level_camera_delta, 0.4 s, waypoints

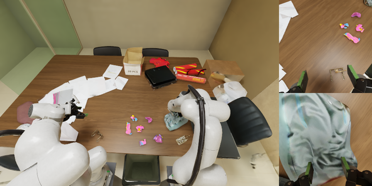R 373 1114 629, 0 100 0, -54 0 84, 65. L -441 815 488, 42 79 45, 74 0 -67, 88. Camera 1187, -1 77 64, 100 1 0

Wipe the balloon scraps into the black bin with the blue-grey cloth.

R500498499499500500442 L500500500500500500500
